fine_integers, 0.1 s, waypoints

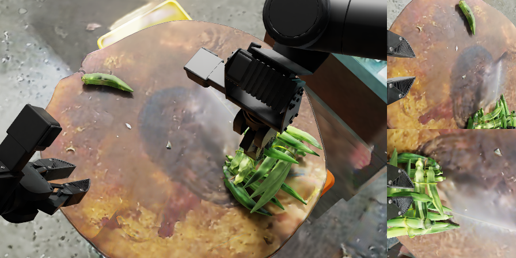R 401 -168 227, -3 -11 -99, 62 -78 7, 14. L 394 152 272, 29 -41 -87, -82 -57 -1, 32. Camera 148 11 957, 39 -9 -92, -21 -98 0
40055,-16812,22700,28747,10038,-912,1365,39437,15207,27159,25075,-13063,6764,3232

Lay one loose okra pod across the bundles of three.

40327,-17190,21967,28806,10064,-846,793,39424,15202,27147,25087,-13028,6765,3290
